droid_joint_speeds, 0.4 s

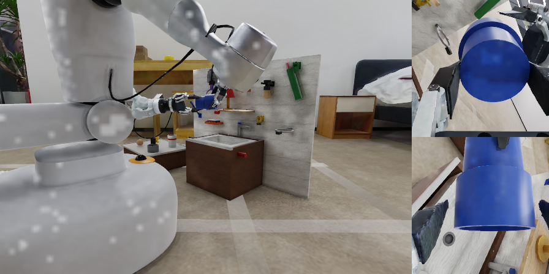R joints -24 46 -8 104 -4 20 -66, 437 -11 419, 7 80 -60, 54 47 70, 80. L joints 31 -27 50 -110 -112 -22 30, 409 26 412, 60 -80 8, -43 -24 87, 56. Camera -212 -768 448, 62 76 -18, 77 -63 0

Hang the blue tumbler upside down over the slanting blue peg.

[0.01, -0.06, 0.04, 0.03, 0.07, 0.02, -0.03, 0.15, 0.00, 0.00, 0.00, 0.00, 0.00, 0.00, 0.00, 0.59]
